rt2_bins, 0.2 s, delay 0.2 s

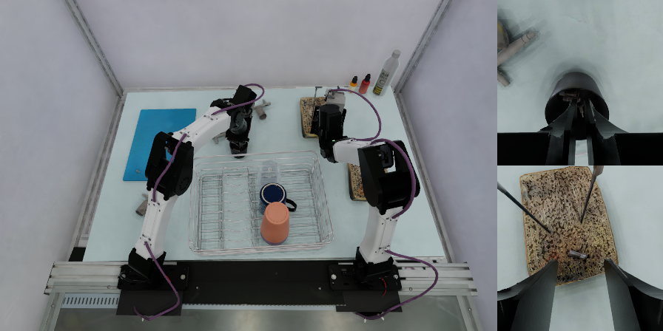R 515 -244 79, 90 -17 -40, -18 -98 1, 50. L 456 58 51, 42 -10 -90, -23 -97 0, 7. Camera -177 1 952, 51 3 -86, 1 -100 -3

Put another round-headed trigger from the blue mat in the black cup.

0 128 128 128 128 128 128 108 128 128 128 129 129 128 204
